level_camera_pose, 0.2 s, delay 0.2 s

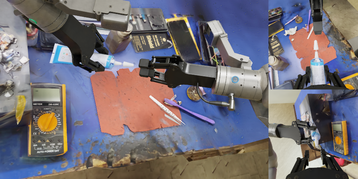R 203 462 269, -89 41 19, 41 91 -5, 28. L 119 500 293, 74 67 -5, -14 8 -99, 32. Camera 708, 33 85 40, 93 -36 0
R551616317411541519541591495028 L530625323574567495486508401032

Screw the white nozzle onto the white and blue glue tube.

R566611317411541520545588515029 L542634326566575500496504400000
